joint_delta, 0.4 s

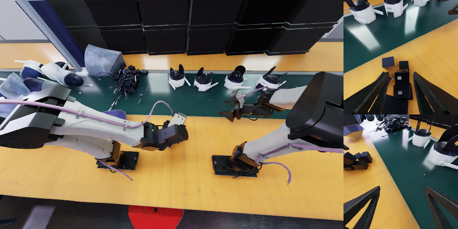R joints -28 89 41 -37 -60 -83, 279 -266 111, 45 74 -51, 85 -52 -1, 90. L joints -80 83 33 -4 -37 -37, 156 -13 93, 68 -36 -64, -49 -87 -3, 48. Camera -93 -5 594, 54 5 -84, 5 -100 -3

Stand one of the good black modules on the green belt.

L522546502515560492499
